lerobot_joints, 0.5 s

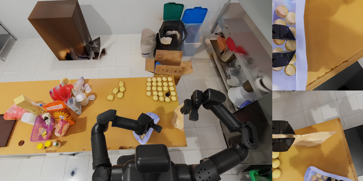R joints -93 -73 84 -102 -9 -42 102, 393 -312 240, 0 0 -100, 27 96 0, 9. L joints 96 163 76 -116 10 66 -63, 317 -27 26, -1 0 -100, -83 56 1, 29. Camera 53 54 1228, 49 0 -87, -4 -100 -2
{"right_j1.pos": -93.0, "right_j2.pos": -73.0, "right_j3.pos": 84.3, "right_j4.pos": -101.9, "right_j5.pos": -9.3, "right_j6.pos": -42.2, "right_j7.pos": 101.8, "right_grip.pos": 8, "left_j1.pos": 96.4, "left_j2.pos": 162.9, "left_j3.pos": 75.7, "left_j4.pos": -115.6, "left_j5.pos": 9.7, "left_j6.pos": 65.8, "left_j7.pos": -63.3, "left_grip.pos": 27}

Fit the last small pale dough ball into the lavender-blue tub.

{"right_j1.pos": -93.0, "right_j2.pos": -73.0, "right_j3.pos": 84.3, "right_j4.pos": -101.9, "right_j5.pos": -9.3, "right_j6.pos": -42.2, "right_j7.pos": 101.8, "right_grip.pos": 0, "left_j1.pos": 95.7, "left_j2.pos": 162.6, "left_j3.pos": 76.0, "left_j4.pos": -116.1, "left_j5.pos": 9.8, "left_j6.pos": 65.8, "left_j7.pos": -64.0, "left_grip.pos": 35}
